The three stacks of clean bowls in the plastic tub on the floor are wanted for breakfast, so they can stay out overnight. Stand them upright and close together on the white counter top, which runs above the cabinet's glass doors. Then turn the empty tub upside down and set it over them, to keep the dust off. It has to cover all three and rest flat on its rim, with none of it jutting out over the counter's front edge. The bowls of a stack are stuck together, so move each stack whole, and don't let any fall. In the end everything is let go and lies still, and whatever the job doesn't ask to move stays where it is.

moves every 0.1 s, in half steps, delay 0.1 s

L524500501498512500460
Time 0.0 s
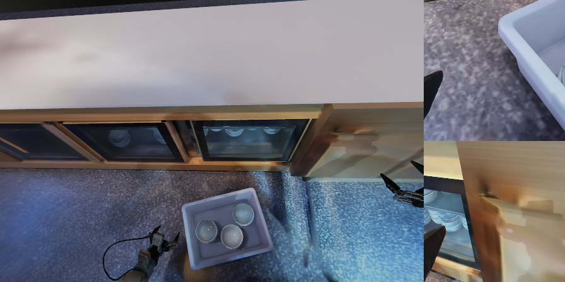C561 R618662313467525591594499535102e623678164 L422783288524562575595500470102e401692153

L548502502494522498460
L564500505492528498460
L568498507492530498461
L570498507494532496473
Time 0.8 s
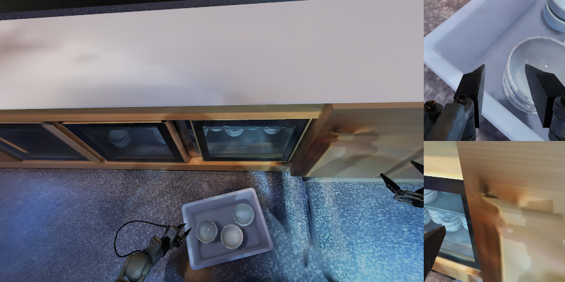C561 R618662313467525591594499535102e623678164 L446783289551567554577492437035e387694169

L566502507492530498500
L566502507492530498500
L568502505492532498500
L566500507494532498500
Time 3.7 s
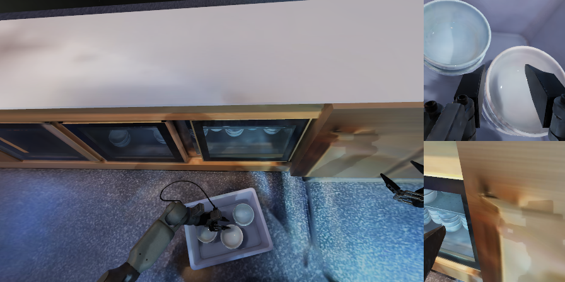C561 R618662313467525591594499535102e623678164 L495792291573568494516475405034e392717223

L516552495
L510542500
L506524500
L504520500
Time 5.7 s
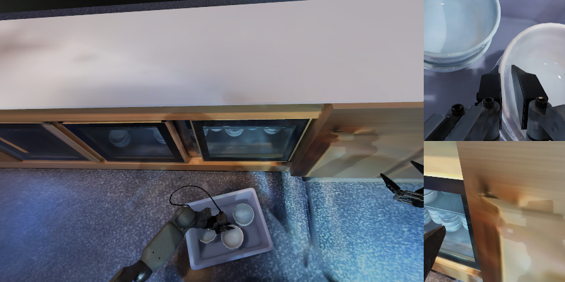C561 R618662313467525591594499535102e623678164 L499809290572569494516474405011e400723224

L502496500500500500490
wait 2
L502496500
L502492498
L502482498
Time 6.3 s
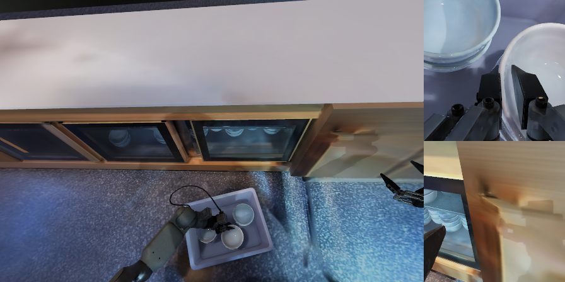C561 R618662313467525591594499535102e623678164 L499809290572569494517474405011e400723224

L502472498
L506450500
L508436498
L510414496
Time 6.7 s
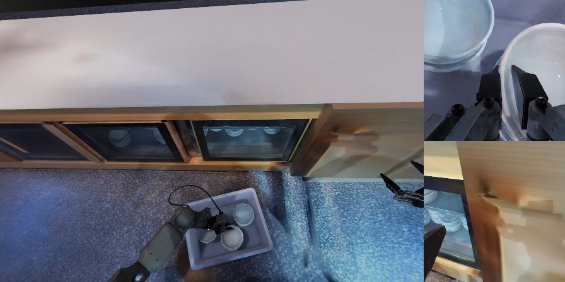C561 R618662313467525591594499535102e623678164 L499804289571570494517474405011e397721223

L510400494
L512390493
L514386493
L514392491
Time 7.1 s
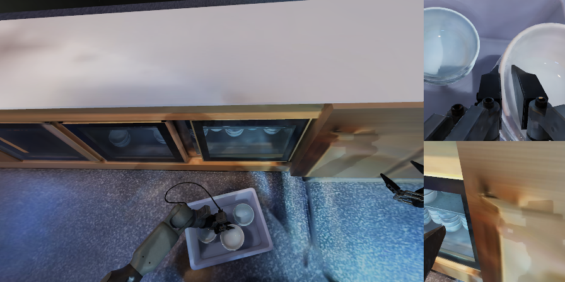C561 R618662313467525591594499535102e623678164 L500787287571570494517474405011e392718222

L512398493
L508436496
L506470500
L502492500
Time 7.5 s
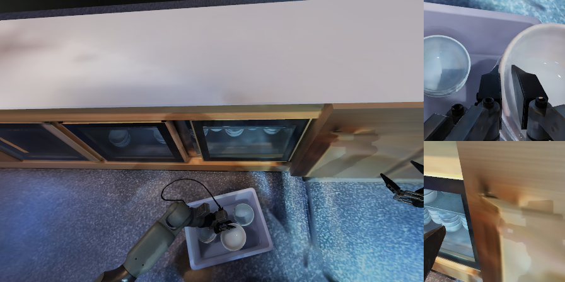C561 R618662313467525591594499535102e623678164 L501772286572569494517474405011e389715222

L502494500
L502494500
L504494500
L502496500
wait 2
L504480510500502498490
L507462520500504498490
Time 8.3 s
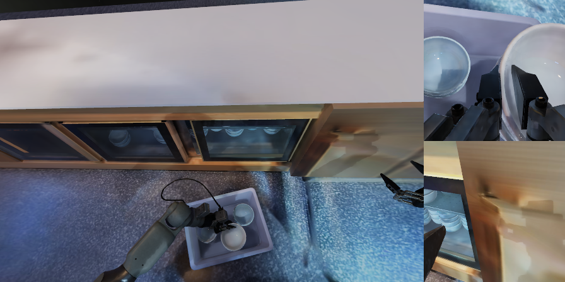C561 R618662313467525591594499535102e623678164 L501771286572569494516474405011e388714223

L512440540
L516426547
L522408555502498498490e434378629
L513408559504494504490
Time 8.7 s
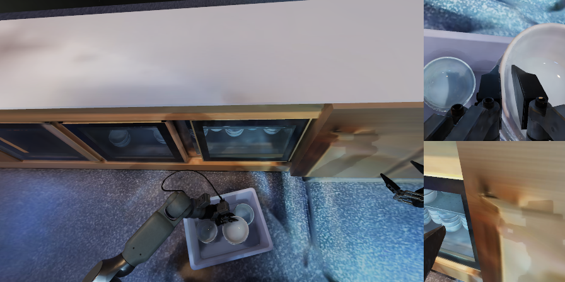C561 R618662313467525591594499535102e623678164 L505758293574567493516472405011e386708234

L509408562504488506490
L517402557502484504490e474366587
L517400559504478504490e483372571
L513400563506474504490
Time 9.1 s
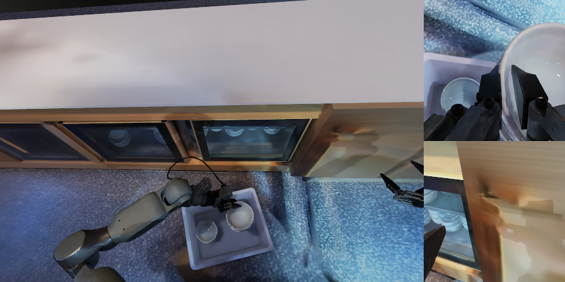C561 R618662313467525591594499535102e623678164 L508739305574568501527472408011e377682255

L517398559506472502490
L519396559504472502490
L519394559504470502490e512422538
L521392561506468502490
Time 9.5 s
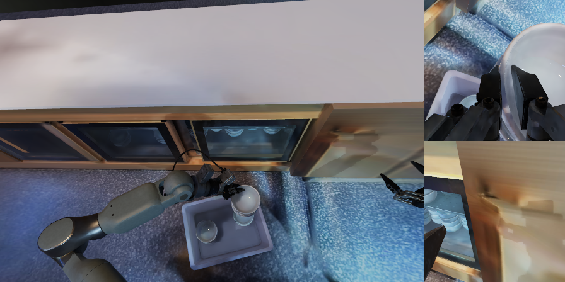C561 R618662313467525591594499535102e623678164 L511719316571569517547472416011e377664264

L523390559506468502490
L525386557506468500490
L527380559506470498490e534432545
L527378559506470498490e540420544
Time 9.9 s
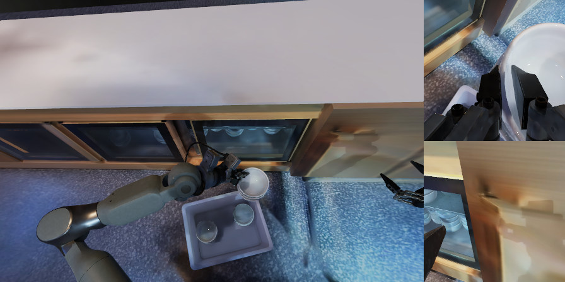C561 R618662313467525591594499535102e623678164 L516699326564570532565473429011e382654272

L525380561506470502490
L523382561506472502490
L529376559506476498490
L527372559506476498490
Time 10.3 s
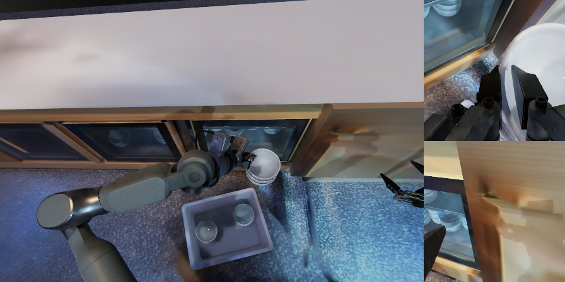C561 R618662313467525591594499535102e623678164 L521678335556570544578474443011e392640281

L527372557506480498490
L528370553506482498490
L526370555506484498490
L526368555506488498490e563452519
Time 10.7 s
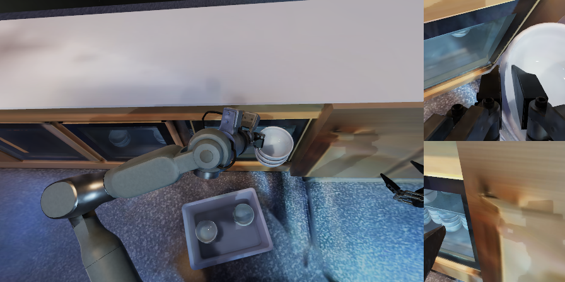C561 R618662313467525591594499535102e623678164 L528657342550570551584474452011e404627286

L517370559504488498490e561458515
L511370562504486496490
L495376572504482496490
L484382579504480496490
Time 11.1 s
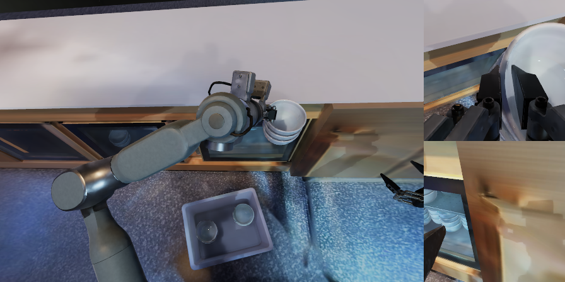C561 R618662313467525591594499535102e623678164 L531634352546570555588476458011e416618289

L471410577502480494490
L461430574502478496490
L451448570502476498490
L451458566502476500490
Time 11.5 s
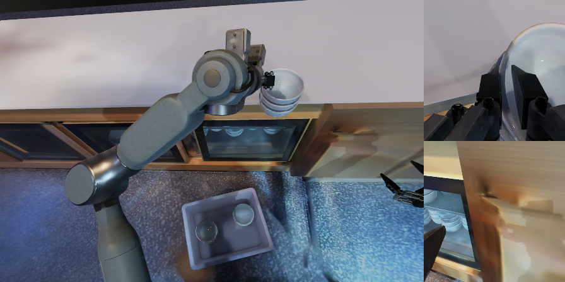C561 R618662313467525591594499535102e623678164 L527619365539569561592474470011e425615291

L445470565502476500490
L445474563502476500490
L441480561500474500490e505476488
L441482561502474500490e508476490
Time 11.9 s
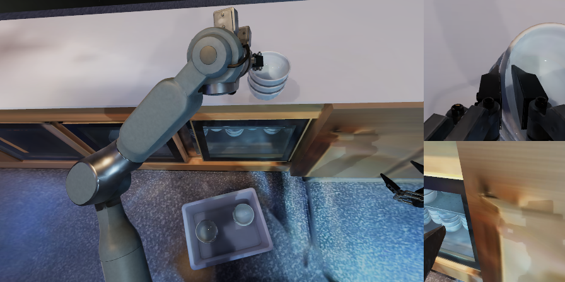C561 R618662313467525591594499535102e623678164 L518615376530569566595475484011e428612290

L439484561502474500490
L439490561502474498490
L439492559502474500490
L439494559502474500490
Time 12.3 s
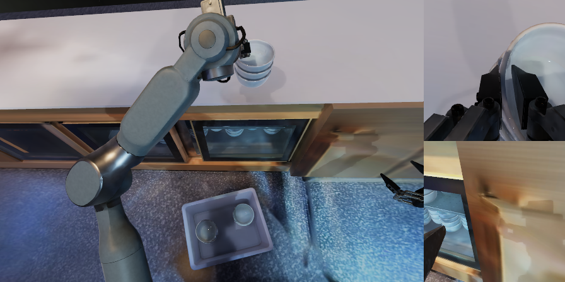C561 R618662313467525591594499535102e623678164 L507614387519569570597474500011e430609289

L439498559502474500490
L436500557502474500490
L436506557500474500490
L440508555500476500490
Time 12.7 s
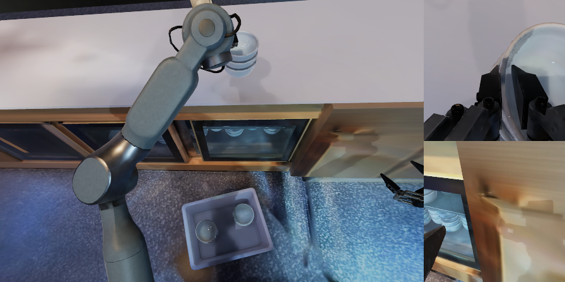C561 R618662313467525591594499535102e623678164 L497615397507569572595474515011e433609290

L458504536502484500490
L463506532502486500490
L467506531502486500490
L461508532502484500490
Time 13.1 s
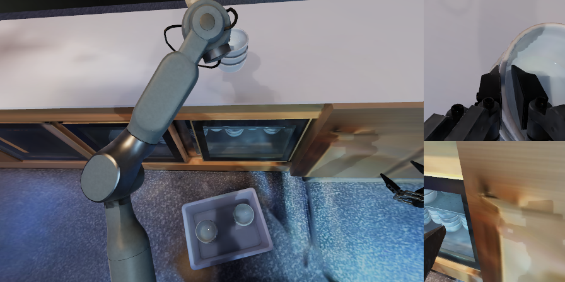C561 R618662313467525591594499535102e623678164 L490618404500569573593474525011e437610291

L467504524502488500490
L477504519500492502490
L483504517500494502490
L483506515502494500490
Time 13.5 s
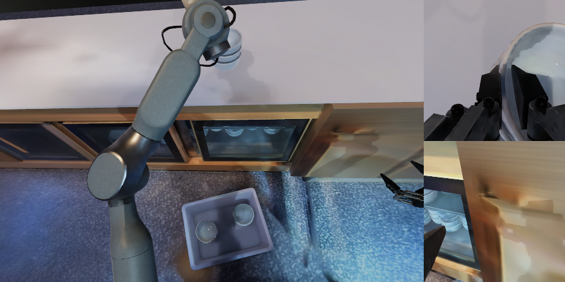C561 R618662313467525591594499535102e623678164 L487620408495569572592474530011e439611292

L481504513502494500490
L481504513502494502490
L481502513502494502490
L484502511
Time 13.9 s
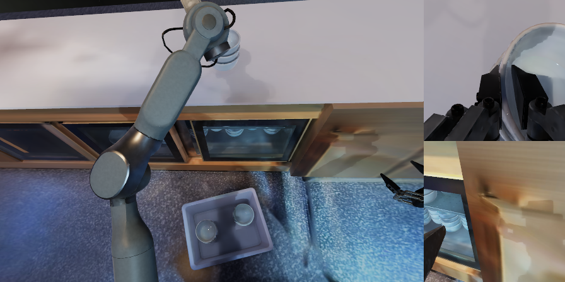C561 R618662313467525591594499535102e623678164 L485623410494569572591474533011e440612292

L488498509
L488498507
L488496505
L488496505
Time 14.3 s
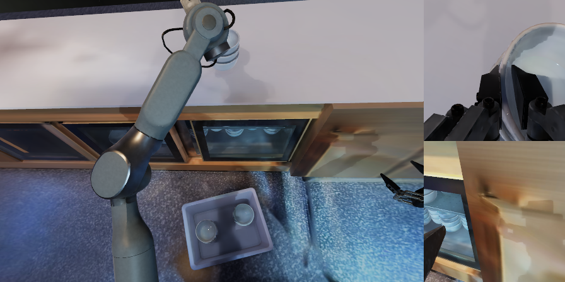C561 R618662313467525591594499535102e623678164 L485623411494569572591474533011e440612292

L488496505
L488496503
L488496503
L490496502
L488498505
L488498505
L488496503
L490496502
L488498505
L488498505
L488496503
L490496502
L488496505
L488496505
L488498503
L490496502
L490496502
L488496503
L488496503
L490496502500496502524
L490496502500496502524
L490494500502498502520
